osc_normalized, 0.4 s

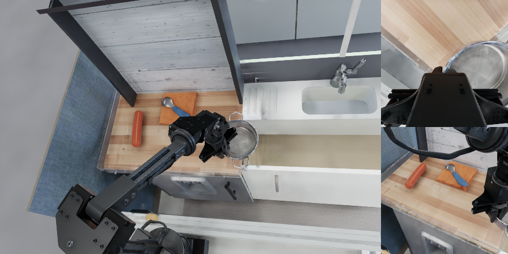R 224 -115 81, 1 1 -100, 69 -72 0, 6. Camera -6 -250 733, 39 29 -87, 10 -96 -27

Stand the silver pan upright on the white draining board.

[0.219, -0.254, 0.011, -0.003, 0.003, 0.298, 1.00]
